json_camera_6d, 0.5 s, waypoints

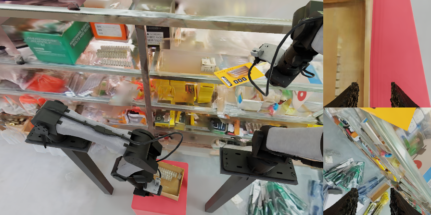R 366 -91 578, 24 24 94, 67 -74 2, 35. L -44 405 878, 51 66 56, -30 74 -60, 35. Camera 1243, 0 -62 -78
{"right": {"position": [0.366, -0.091, 0.578], "rotation": [-0.699, -0.628, 0.341, 0.673, -0.740, 0.017], "gripper": 0.035}, "left": {"position": [-0.044, 0.405, 0.878], "rotation": [0.809, -0.137, -0.572, -0.300, 0.741, -0.601], "gripper": 0.035}}

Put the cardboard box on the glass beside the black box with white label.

{"right": {"position": [0.366, -0.091, 0.578], "rotation": [-0.699, -0.628, 0.341, 0.673, -0.740, 0.018], "gripper": 0.035}, "left": {"position": [-0.039, 0.405, 0.881], "rotation": [0.806, -0.148, -0.574, -0.285, 0.752, -0.594], "gripper": 0.035}}
